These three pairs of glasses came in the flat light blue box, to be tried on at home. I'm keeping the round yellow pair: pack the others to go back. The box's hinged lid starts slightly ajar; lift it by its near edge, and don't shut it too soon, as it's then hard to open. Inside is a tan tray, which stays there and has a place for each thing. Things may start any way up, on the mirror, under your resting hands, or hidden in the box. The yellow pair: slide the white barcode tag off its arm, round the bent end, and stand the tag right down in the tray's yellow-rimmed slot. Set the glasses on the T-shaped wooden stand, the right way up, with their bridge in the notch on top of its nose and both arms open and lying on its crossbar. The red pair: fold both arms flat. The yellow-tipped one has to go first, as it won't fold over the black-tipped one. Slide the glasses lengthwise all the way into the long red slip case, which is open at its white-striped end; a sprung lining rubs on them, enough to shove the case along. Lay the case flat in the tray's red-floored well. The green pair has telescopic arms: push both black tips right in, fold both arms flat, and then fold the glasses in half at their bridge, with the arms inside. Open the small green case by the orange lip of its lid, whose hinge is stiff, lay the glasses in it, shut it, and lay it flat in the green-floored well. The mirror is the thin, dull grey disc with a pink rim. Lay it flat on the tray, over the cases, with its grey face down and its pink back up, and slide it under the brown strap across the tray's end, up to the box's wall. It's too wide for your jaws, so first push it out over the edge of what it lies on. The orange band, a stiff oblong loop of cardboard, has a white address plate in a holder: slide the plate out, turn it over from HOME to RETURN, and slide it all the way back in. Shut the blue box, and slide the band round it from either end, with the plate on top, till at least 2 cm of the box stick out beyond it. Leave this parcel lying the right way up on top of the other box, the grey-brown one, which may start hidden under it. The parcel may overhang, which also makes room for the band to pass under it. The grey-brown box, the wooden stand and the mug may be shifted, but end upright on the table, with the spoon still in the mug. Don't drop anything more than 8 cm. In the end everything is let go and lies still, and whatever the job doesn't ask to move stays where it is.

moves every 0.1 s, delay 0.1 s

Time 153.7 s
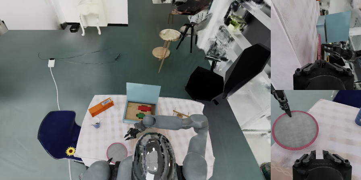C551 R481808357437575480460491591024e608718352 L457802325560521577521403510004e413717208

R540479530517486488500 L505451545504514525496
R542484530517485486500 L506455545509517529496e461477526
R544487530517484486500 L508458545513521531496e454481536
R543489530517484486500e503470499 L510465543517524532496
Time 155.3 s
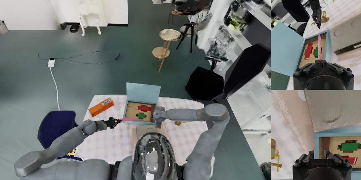C551 R551794402504592540401498514029e617678347 L477772385569556546507559419004e372698281

L528522544528524511496
L530525544524520507496
R499498501 L528528543520516504496
R499498501 L527529541517512501496e526525553
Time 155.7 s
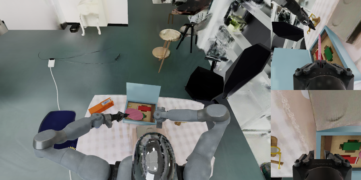C551 R553794403505591541401500513029e619678346 L492780404579546541470587460004e379699312

L526529541514510499496e528532546
L522525535511507498496
L518519532509505497496
L510514521505503498496
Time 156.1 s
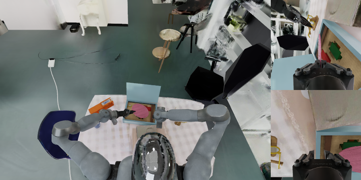C551 R552793403505591541401500513029e619678346 L504789416585537537468593481004e389708330

L505510515503501499496
L501503508
L501502502
hold
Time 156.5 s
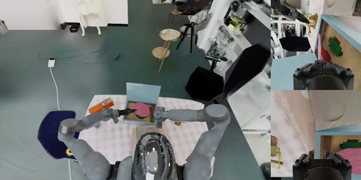C551 R552793403505591541401500512029e619678346 L507793422587533537469594487004e395713336

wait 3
L502504500
L502508499501500499496
L501512498501500498496
L500513499501500498496
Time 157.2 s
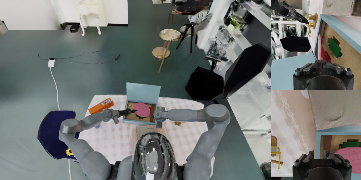C551 R552793403505591541401500512029e619678346 L508795422588531537471595488004e396714336

L500512500
L500510500501500499496
L500507500
L499507499
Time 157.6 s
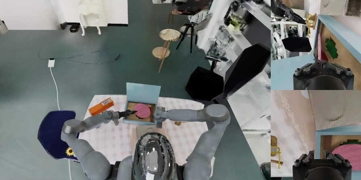C551 R552793403505591541401500512029e619678346 L508799421588529537473596490004e398717337

L499503500500500500520
L500501500500500500520
L500501500500500500516
L500501499500500500505
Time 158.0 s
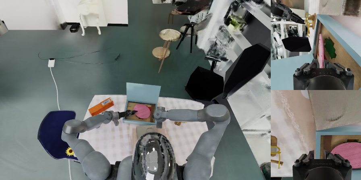C551 R552793403505591541401500512029e619678346 L508799421588528537473596490021e398718337

hold
hold
hold
L495504498496500507500
L491506497493500514500
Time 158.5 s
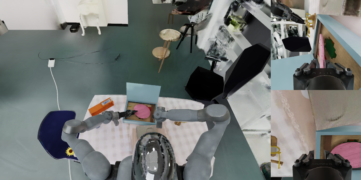C551 R552793403505591541401500512029e619678346 L508801421588531537471595488023e398717337

L491502499493500515500
L494505497493500515500e496487499
L494508495494500513500e497491499
L493504497496500511500
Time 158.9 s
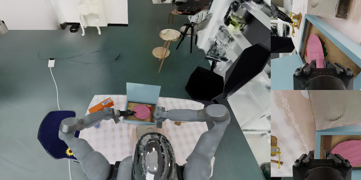C551 R552793403505591541401500512029e619678346 L504805420578553533451585479023e396711337

L490502496497500508500
L489500495498500504500
L490502502
L494502510
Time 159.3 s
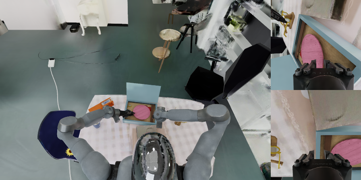C551 R552793403505591541401500512029e619678346 L500806418573562530443579476023e395708337

L495501515
L495501516
L494502516
L494502515
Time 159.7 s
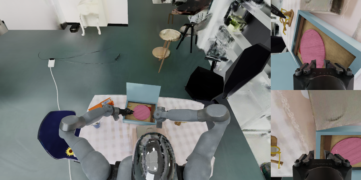C551 R552793403505591541401500512029e619678346 L499806423573562530443579476023e397709339

L494503514
L495503515
L503502509
L511501504
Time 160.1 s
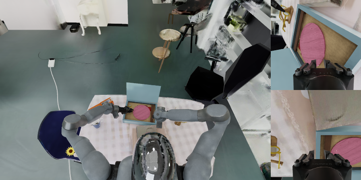C551 R552793403505591541401500512029e619678346 L498807429573562530443579476023e400710342

L517501499
L520501497e505508503
L519500496e504508502
L516500496
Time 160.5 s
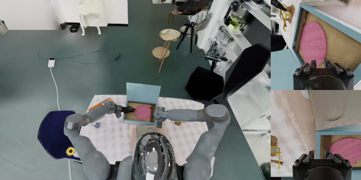C551 R552793403505591541401500512029e619678346 L504807429572562531443579476023e402711343

L513500497
L507501498
L506501499
L505501499
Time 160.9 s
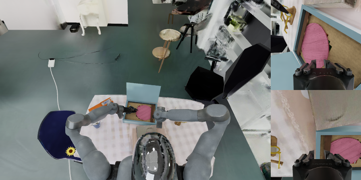C551 R552793403505591541401500512029e619678346 L508807428573562531443579476023e403712344

L507501498
L506501498
L507501498
L506501498
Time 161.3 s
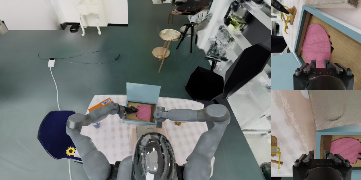C551 R552793403505591541401500512029e619678346 L510807428572562531443579476023e404713345

L504501499
L502501499
hold
hold
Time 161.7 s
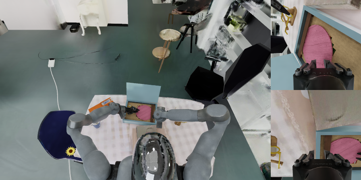C551 R552793403505591541401500512029e619678346 L512807428573562530443579476023e405713345

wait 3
L493499501
L487497503
L480497505
L477498506
L484502504
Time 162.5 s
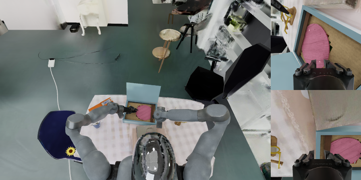C551 R552793403505591541401500512029e619678346 L508807428573562530443578476023e403712344

L492505503
L503504500
L510503498
L512500498
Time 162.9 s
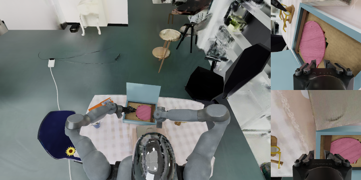C551 R552793403505591541401500512029e619678346 L505808429572562531443578476023e403713344

L510500498
L509500498
L506500498
L505500498
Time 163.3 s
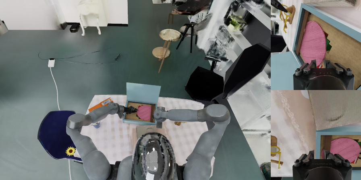C551 R552793403505591541401500512029e619678346 L509808429572562531443578476023e404713345

L505500499
L507500499
L508500498
L506500498
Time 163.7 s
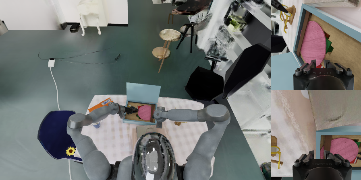C551 R552793403505591541401500512029e619678346 L511808429572562531443578476023e405713345

L504500498
L502500498e499505498
L502500498e499505498
L501499498
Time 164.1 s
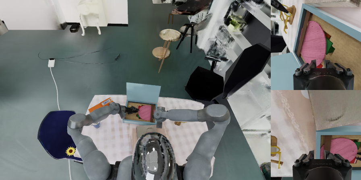C551 R552793403505591541401500512029e619678346 L512808429572562531443578476023e405714345

L501500498
L501500498
L501500498
L501500498
L501500498
L501500498
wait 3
R501512505 L491487501500501501500
R502524511501499500500 L480475503501501502500
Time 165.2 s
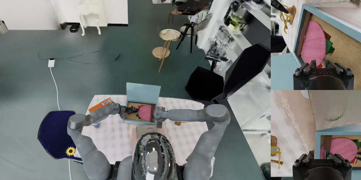C551 R552794404504591541401499512029e619679346 L511808428572562530442578476023e405714345

R504524508 L472477516505503512500
R504517504 L470489522507505521500
R501508503 L475492524508506524505
R501504501 L473496525508506525505
